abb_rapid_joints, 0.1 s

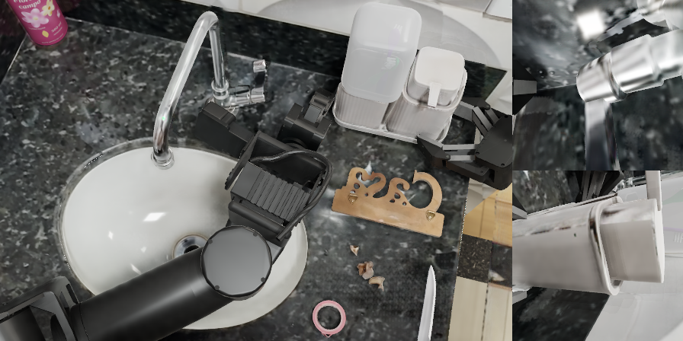R joints -43 -42 63 -66 -46 -5 40, 567 -143 28, 41 83 -38, 90 -43 1, 69. L joints -19 11 -51 -89 104 -36 29, 568 20 20, 90 -17 -40, 38 -15 91, 0. Camera 164 13 750, 35 9 -93, 26 -97 0
T_ROB_R: MoveAbsJ [-43.3,-41.9,63.1,-65.6,-46.4,-5.0,40.2], vmax, fine, tool0;
T_ROB_R: g_MoveTo 68.8;
T_ROB_L: MoveAbsJ [-19.1,11.0,-51.1,-88.7,103.6,-36.3,29.4], vmax, fine, tool0;
T_ROB_L: g_MoveTo 0.0;

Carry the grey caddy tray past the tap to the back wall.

T_ROB_R: MoveAbsJ [-43.6,-39.3,63.3,-63.6,-46.1,-6.5,41.6], vmax, fine, tool0;
T_ROB_R: g_MoveTo 30.7;
T_ROB_L: MoveAbsJ [-19.9,10.1,-52.4,-87.8,104.5,-34.7,28.0], vmax, fine, tool0;
